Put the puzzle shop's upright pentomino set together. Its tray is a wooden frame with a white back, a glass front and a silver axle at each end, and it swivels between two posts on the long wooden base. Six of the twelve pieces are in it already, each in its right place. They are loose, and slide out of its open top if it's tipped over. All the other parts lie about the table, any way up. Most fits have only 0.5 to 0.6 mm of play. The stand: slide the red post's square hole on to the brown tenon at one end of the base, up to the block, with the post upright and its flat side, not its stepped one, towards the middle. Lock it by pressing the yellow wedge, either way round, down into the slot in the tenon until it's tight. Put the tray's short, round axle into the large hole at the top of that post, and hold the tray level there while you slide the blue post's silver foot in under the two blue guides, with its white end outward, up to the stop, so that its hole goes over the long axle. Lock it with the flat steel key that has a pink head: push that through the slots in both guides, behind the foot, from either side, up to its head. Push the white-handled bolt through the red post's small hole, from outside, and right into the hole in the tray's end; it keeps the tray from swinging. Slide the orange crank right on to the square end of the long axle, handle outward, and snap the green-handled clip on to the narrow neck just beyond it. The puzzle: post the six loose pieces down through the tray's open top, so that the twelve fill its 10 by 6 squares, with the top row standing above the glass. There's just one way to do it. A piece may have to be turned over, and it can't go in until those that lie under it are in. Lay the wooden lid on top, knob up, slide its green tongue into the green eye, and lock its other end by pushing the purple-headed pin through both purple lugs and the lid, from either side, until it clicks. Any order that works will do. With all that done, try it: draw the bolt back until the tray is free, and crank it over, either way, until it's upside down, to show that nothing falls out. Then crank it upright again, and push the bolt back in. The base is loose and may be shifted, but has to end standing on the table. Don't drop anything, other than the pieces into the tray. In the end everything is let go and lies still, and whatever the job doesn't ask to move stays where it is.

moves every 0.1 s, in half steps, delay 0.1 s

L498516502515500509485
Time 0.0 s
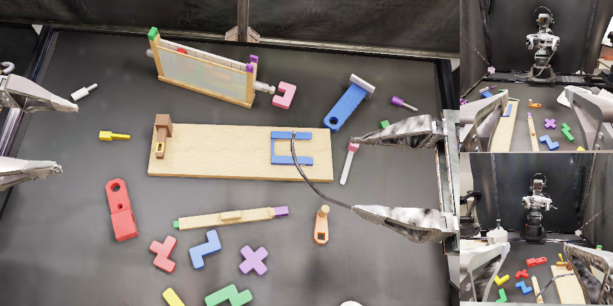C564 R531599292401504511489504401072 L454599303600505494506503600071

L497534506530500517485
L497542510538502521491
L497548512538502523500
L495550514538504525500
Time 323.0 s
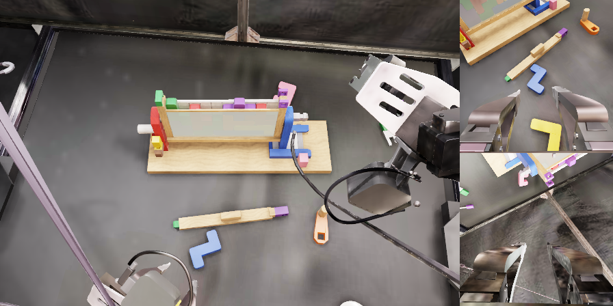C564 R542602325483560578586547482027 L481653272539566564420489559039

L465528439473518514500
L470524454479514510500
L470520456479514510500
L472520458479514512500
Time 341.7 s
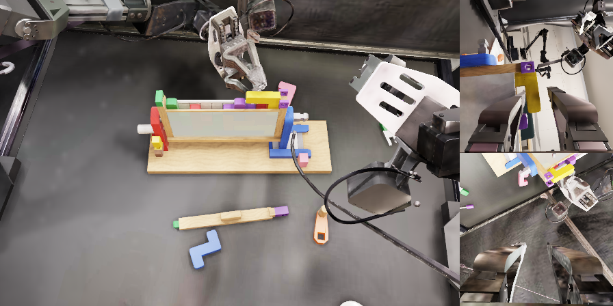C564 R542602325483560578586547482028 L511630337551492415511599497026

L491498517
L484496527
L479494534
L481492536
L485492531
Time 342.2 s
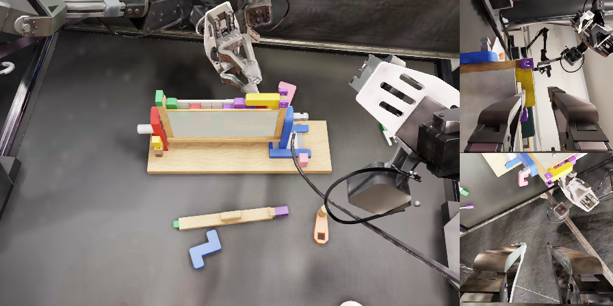C564 R542602325483560578586547482028 L509630340551493414511599498027

L488494521
L492494519
L491496517
L491494517
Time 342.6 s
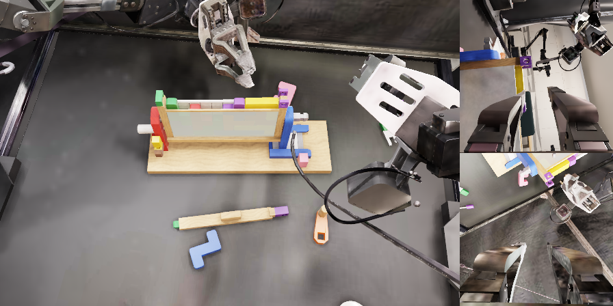C564 R542602325483560578586547482028 L507630344551493414511599498027

L490494519
L493494515
L497496510
L498496504
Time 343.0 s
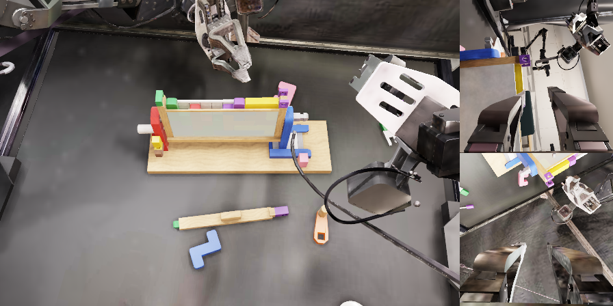C564 R542602325483560578586547482028 L506629346551493414511599498027

hold
L500496504
L500496504
L500498504
L500496502
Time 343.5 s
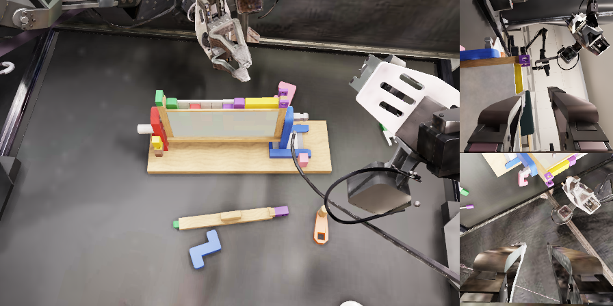C564 R542602325483560578586547482028 L506629346551493414511599498027

hold
L500498504
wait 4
L495494494509504513531
L493490485518508527531
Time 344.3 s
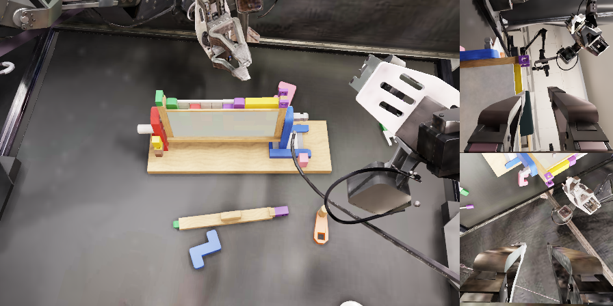C564 R542602325483560578586547482028 L505629346551493414509600497033

L490478479527508534518
L492466475533508531500
L492466473535506531500
L493470468535506531500
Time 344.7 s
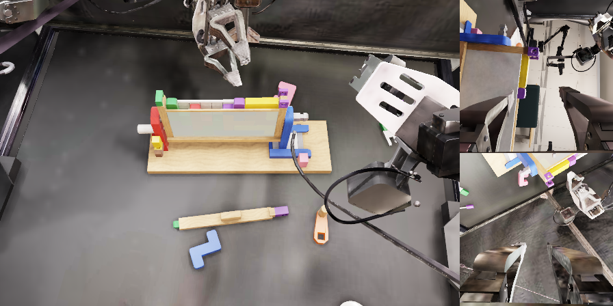C564 R542602325483560578586547482028 L503629345547514413488599509056

L491474467535504531500
L489474467535502531500
L489478467537500531500
L489482465537498531500
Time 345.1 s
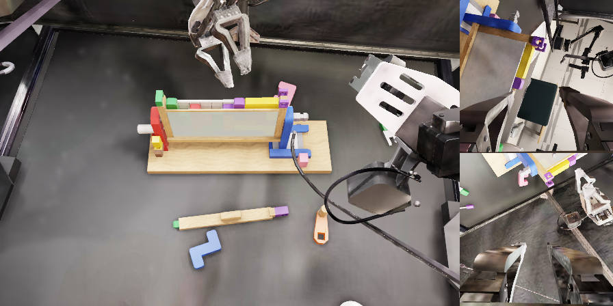C564 R542602325483560578586547482028 L501626341540539417467590527056

L489484467537496531500
L487486465537494529500
L485490465537494529500
L483492463538492527500
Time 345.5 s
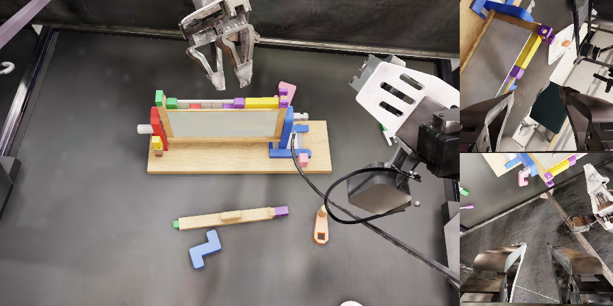C564 R542602325483560578586547482028 L500625336532562428449575542056

L483494465538490527500
L483494465540488525500
L481494464540488523500
L481496464542488520500
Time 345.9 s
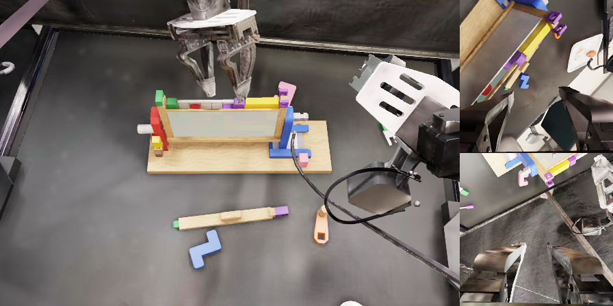C564 R542602325483560578586547482028 L497624331524580446434555552056

L481498464544488518500
L481498466543486514500
L479498466545486512500
L479498468547486510500
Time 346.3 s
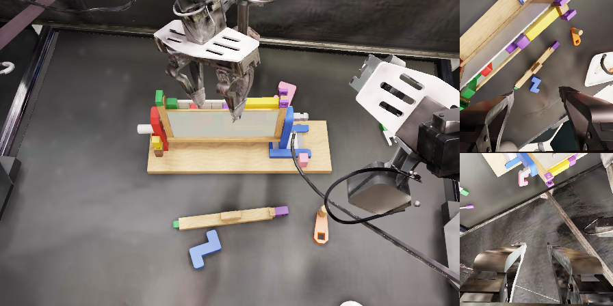C564 R542602325483560578586547482028 L494624324517594472423531555056

L479498468549488506500
L479500466548488502500
L477500466550490498500
L477500468550490494500
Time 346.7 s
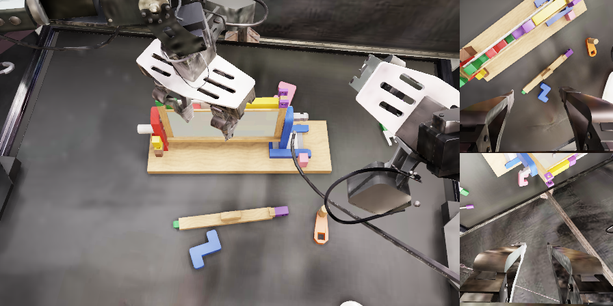C564 R542602325483560578586547482028 L491623317516599499417514554056

L479498466549494490500
L481498466549496486500
L481500468549500482500
L481500468548502480500
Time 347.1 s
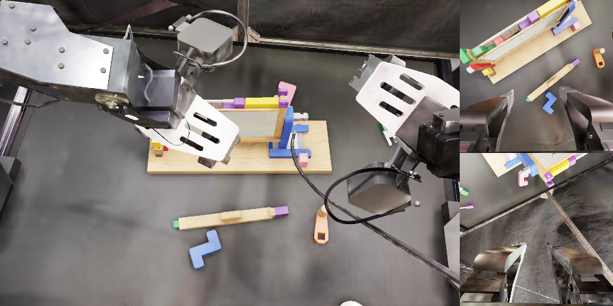C564 R542602325483560578586547482028 L487623311520595523415506552056

L481502468546508476500
L481506468546510474500
L483506465544516472500
L485506465542518470500
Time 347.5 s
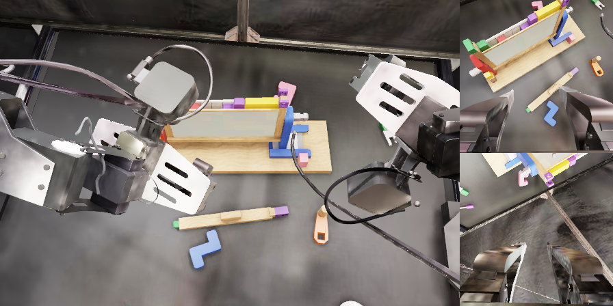C564 R542602325483560578586547482028 L484624304535581547416505555056

L485508465537524469500
L483512463536526471500
L485516461531532469500
L484518459529534469500
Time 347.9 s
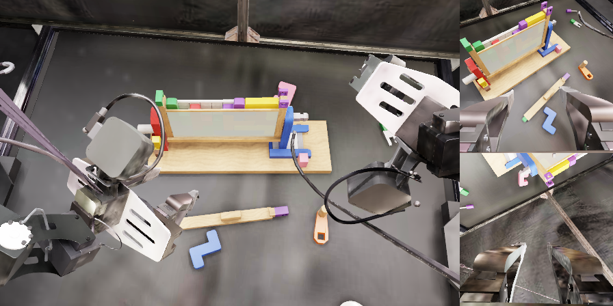C564 R542602325483560578586547482028 L480626298555563555424509565056

L484526457526538472500
L484532455524542474500
L482548451520546480500
L480562450519548484500
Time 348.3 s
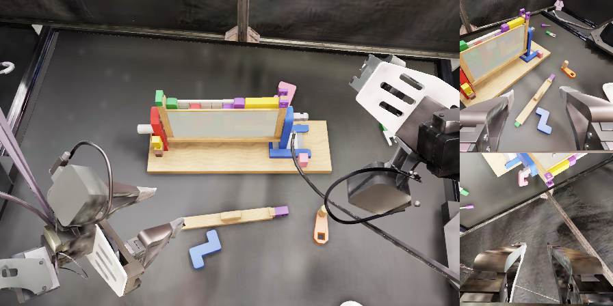C564 R542602325483560578586547482028 L478631291575547547441514579056

L485548465515536491500
L487562471516530501500
L488576477517526507500
L486592475517528511500
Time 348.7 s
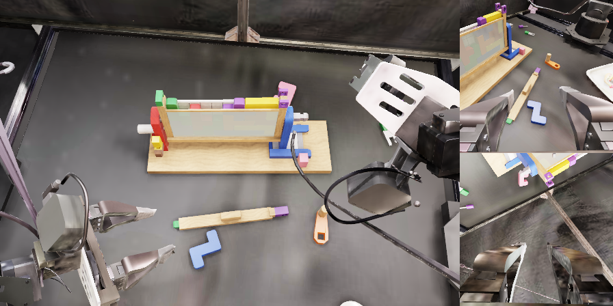C564 R542602325483560578586547482028 L476638286583541537454513588056

L486570479513522509500
L486570481511520511500
L486580481511520513500
L484588481511520515500
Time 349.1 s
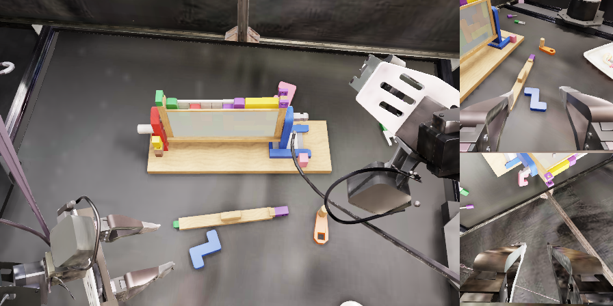C564 R542602325483560578586547482028 L476649283585543531462508592056

L485574485511518511500
L493562493509512509500
L502554500507508509500
L506550505507504507500
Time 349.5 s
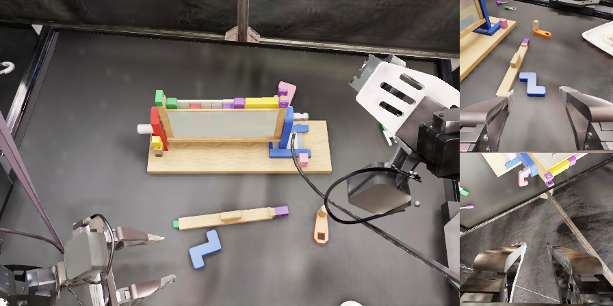C564 R542602325483560578586547482028 L475660280584547526469503595056

L510538503505502506500
L510530503
L508526501
L508524501502502504500
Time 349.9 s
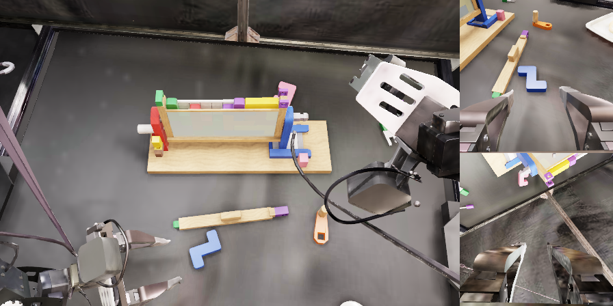C564 R542602325483560578586547482028 L477665281583548527468501595056

L508522503
L506524501
L504522502
L502516500
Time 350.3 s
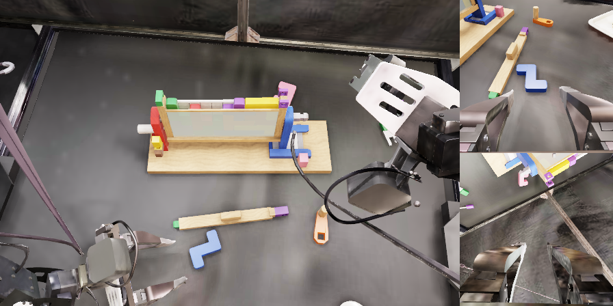C564 R542602325483560578586547482028 L479667281583549528468501595056

L500510500
L498508500
L496510500
L496508500
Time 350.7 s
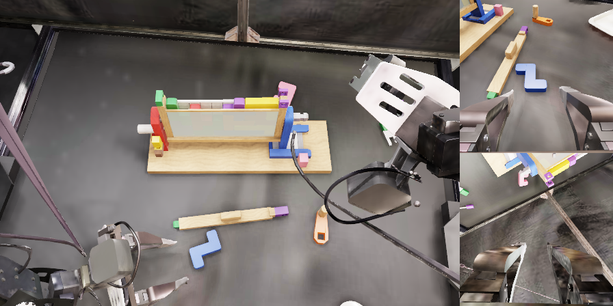C564 R542602325483560578586547482028 L479667281583549527468501595056

L496508502
L496506504
L496504504
L496502502
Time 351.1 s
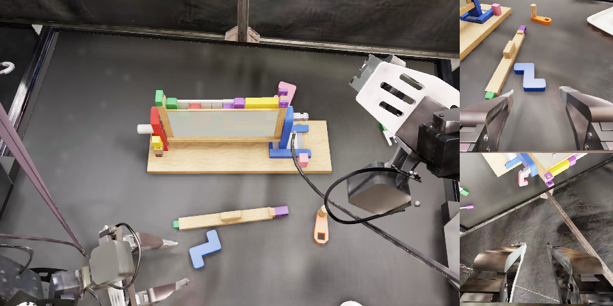C564 R542602325483560578586547482028 L479668281583549527469501595056

hold
L496502502
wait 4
L510508503
L519512506
L523516510
L522506502
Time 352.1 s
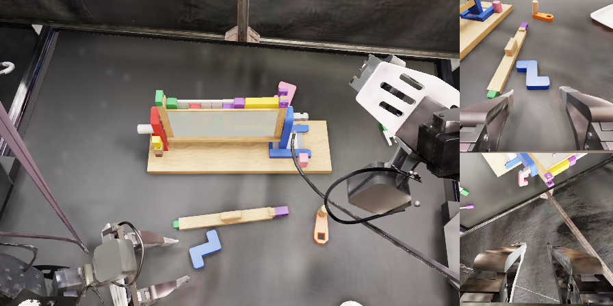C564 R542602325483560578586547482028 L479670282582550527469499595056

L522502498
L522502496
L522504498
L522504500
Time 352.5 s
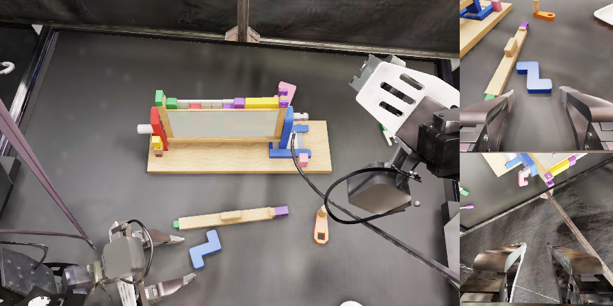C564 R542602325483560578586547482028 L482672283582550528469499595056

L524502498
L522500498
L516500497
L510498497
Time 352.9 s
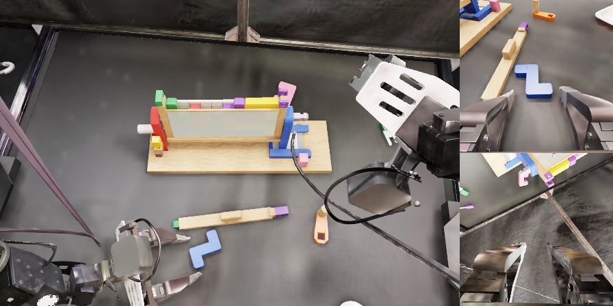C564 R542602325483560578586547482028 L484673284582550527469499595056

L508498495
L508500495
L508500495
L506500497
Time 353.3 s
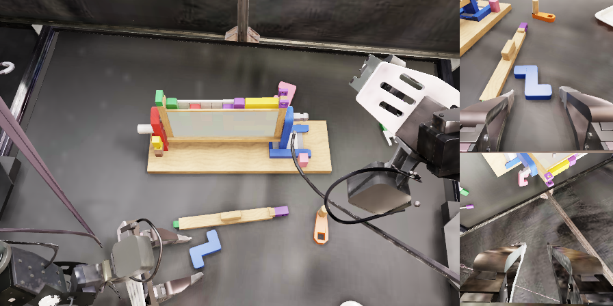C564 R542602325483560578586547482028 L485673284583549527469500595056

L504500498
hold
hold
L500498498502500500460
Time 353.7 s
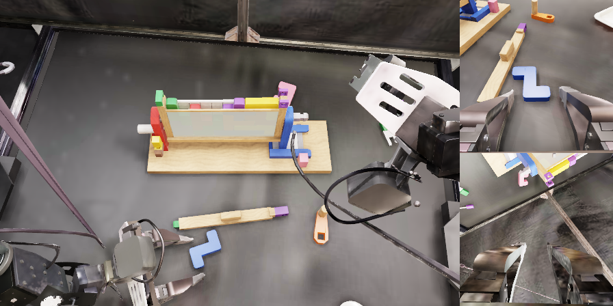C564 R542602325483560578586547482028 L485673284583549527469500595056

L500498498502500500460
L500500500502500500460
L500500498500500500468
L500498498502500500468
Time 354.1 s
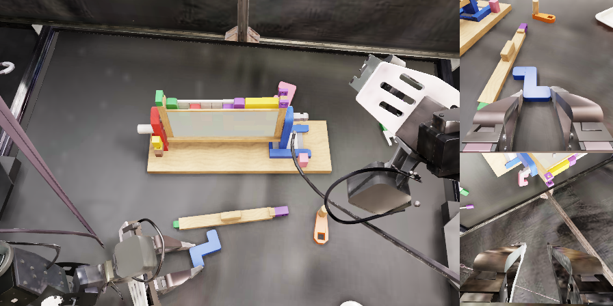C564 R542602325483560578586547482028 L485673284582549528468500595033

L500500498500500500468
hold
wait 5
L498474500
L500450500
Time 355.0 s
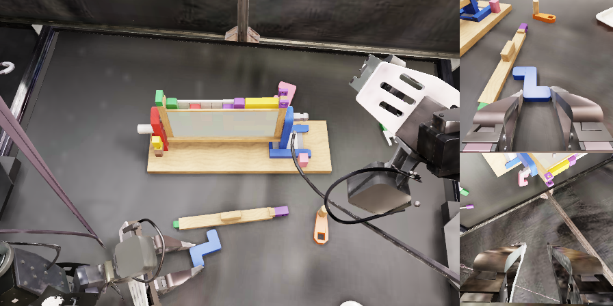C564 R542602325483560578586547482028 L485672284582550528468499595033

L500428500
L498422502
L496446502
L496472504
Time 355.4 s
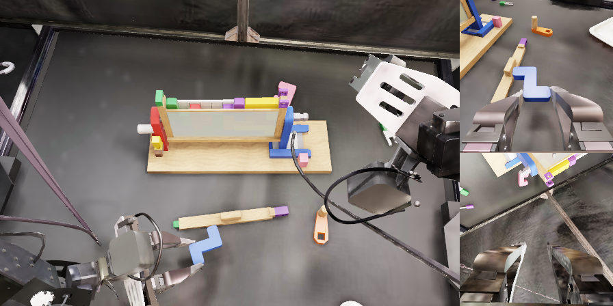C564 R542602325483560578586547482028 L486661283583549528468500595033

L494490503
L496492504
L496494502
L498494502
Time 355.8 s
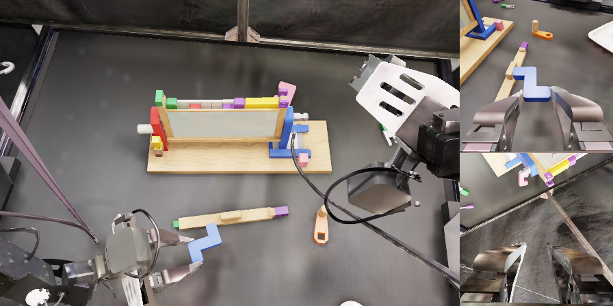C564 R542602325483560578586547482028 L486660283582549528468500595033

hold
hold
hold
hold
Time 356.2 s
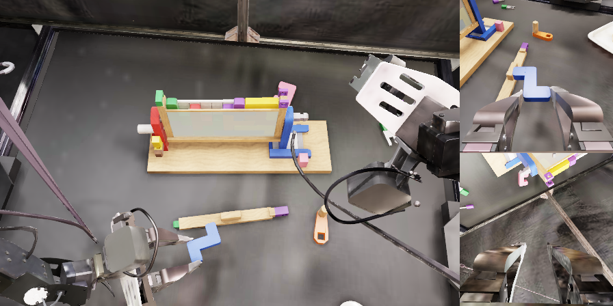C564 R542602325483560578586547482028 L485660284582549528468500595033

L501454508495496506490
L501406516487490509490
L508372523479484510490
L514360525475480510490
L517374531467476515490
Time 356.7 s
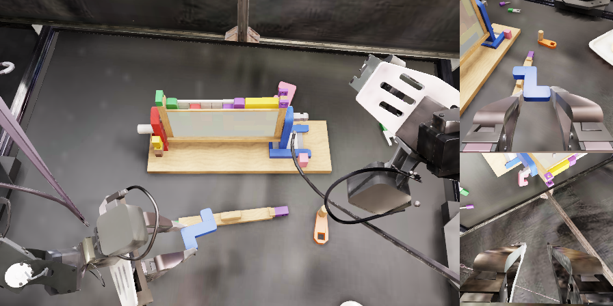C564 R542602325483560578586547482028 L484645287577557529464501593033

L517388537461472517490
L518412545459470518490
L518430547460470520490
L520450546460472520490
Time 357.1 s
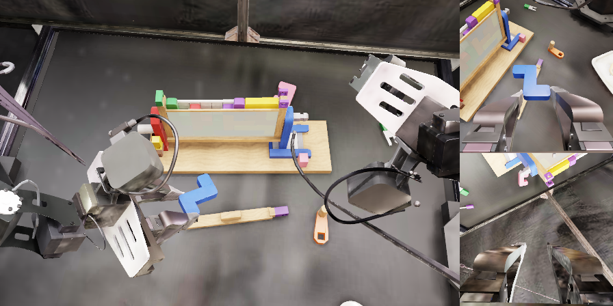C564 R542602325483560578586547482028 L485628293565571527451512586033

L522458544462472519490
L522466546462472519490
L524476546464472521490
L524484548464474521490
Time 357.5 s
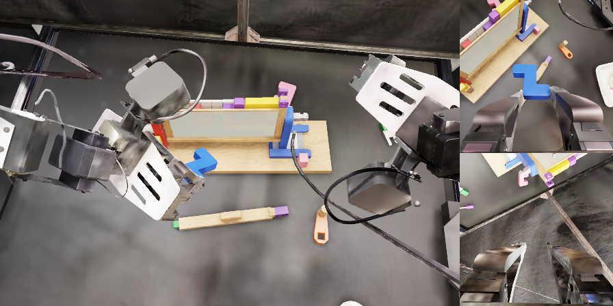C564 R542602325483560578586547482028 L486622302550584520435521573033

L524490548466474521490
L524490550466474521490
L524494550466474521490
L524494550466474521490
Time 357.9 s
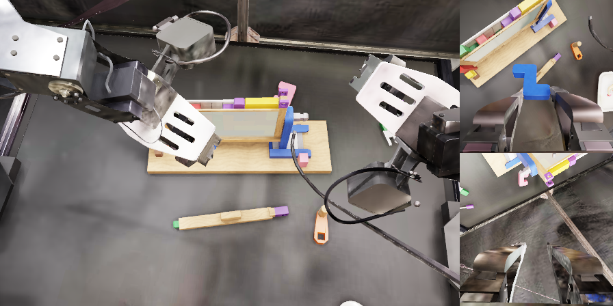C564 R542602325483560578586547482028 L488621311532594506420524555033

L525496552466474521490
L523496552466476521490
L523492552466476521490
L523494552466474521490
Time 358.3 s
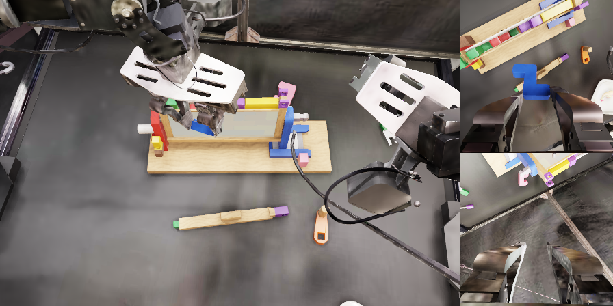C564 R542602325483560578586547482028 L490621318520598492411521539033

L523494552466474521490
L523494552468472521490
L521492552468474521490
L518492549468474519490
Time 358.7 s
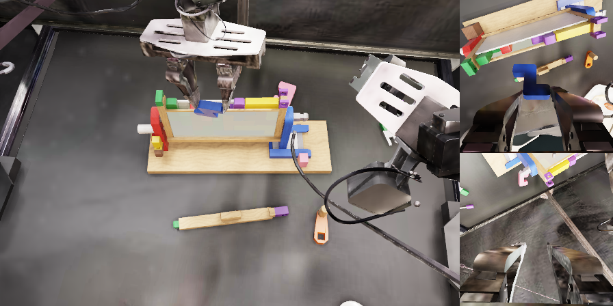C564 R542602325483560578586547482028 L492621327508596474403513522033

L516490543471476517490
L513490533479482512490
L512496521485488507490
L513504513488490505490
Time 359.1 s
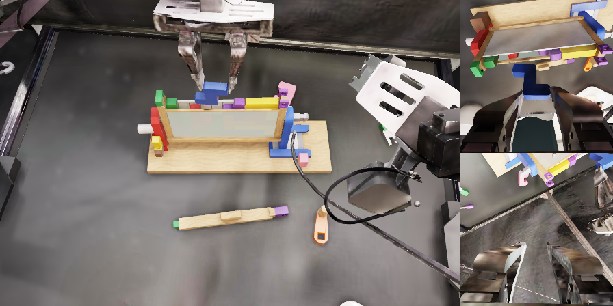C564 R542602325483560578586547482028 L494621333501592460401505509033

L511508511490492503490
L509508513492492503490
L509508513494490503490
L509508513494490503490
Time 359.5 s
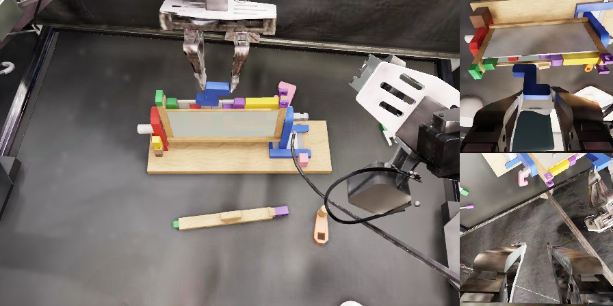C564 R542602325483560578586547482028 L494623335499589455400501505033

L509504511494492503490
L509500507
L509496507
L508492503
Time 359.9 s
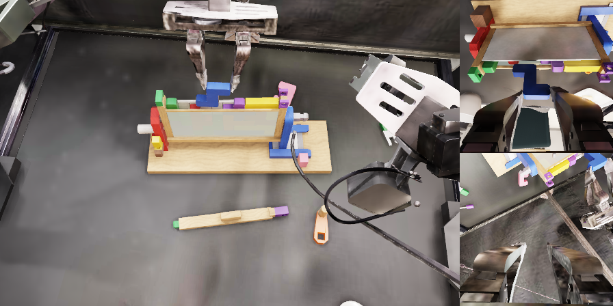C564 R542602325483560578586547482028 L494625336497588452400498503033

L508492503
L506494503
L506496503
L504496504
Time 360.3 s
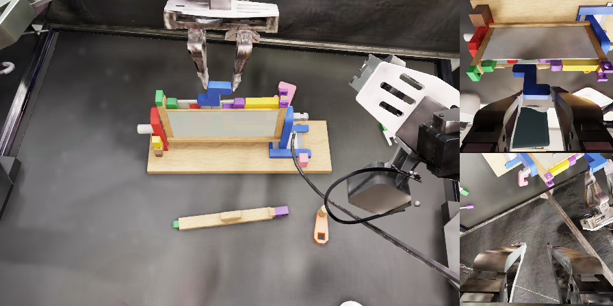C564 R542602325483560578586547482028 L495624336498588452400499502033

L502500502
hold
hold
hold
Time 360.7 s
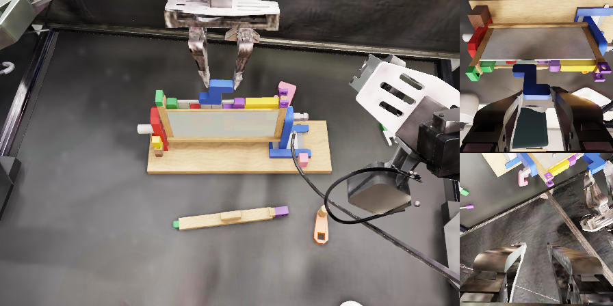C564 R542602325483560578586547482028 L495624336499588452400500501033

hold
L500504498498498498490
L500512498496496498490
L498510500
hold
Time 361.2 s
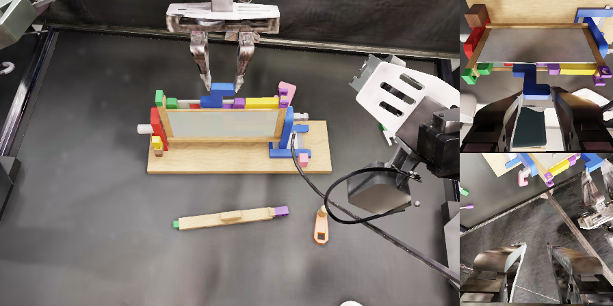C564 R542602325483560578586547482028 L496626336500587450400500499033

L496492500
L496490500
L496490498
L498492500
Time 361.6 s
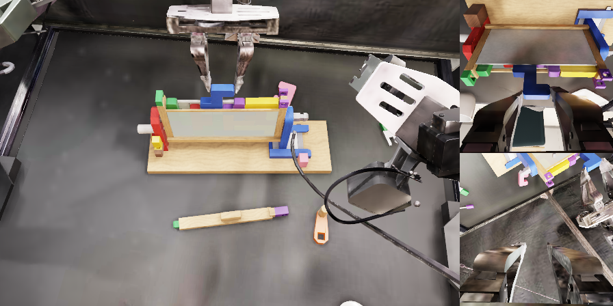C564 R542602325483560578586547482028 L495626336500587450400499499033

L500494498
hold
hold
hold
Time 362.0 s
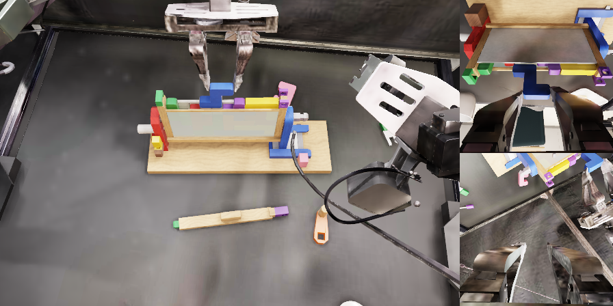C564 R542602325483560578586547482028 L495626336500587450400500499033

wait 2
L500504500502498502490
L500506500504498500490
L500508498506498501490
L500508500
L500514498
